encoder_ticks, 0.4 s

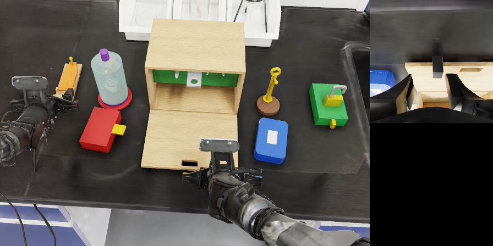R joints 41 113 -67 -51 29 83, 400 -73 56, 62 0 -78, 0 100 1, 40. L joints 8 134 -83 13 -20 -11, 611 378 57, 90 5 -44, -5 100 0, 73. Camera 17 -17 816, 56 4 -82, 7 -100 0
2517,3339,1286,1462,2374,2998,40,2141,3575,1100,2200,1816,1925,73

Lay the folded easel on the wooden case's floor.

2376,3242,1367,1625,2196,2720,40,2136,3583,1102,2201,1791,1928,73
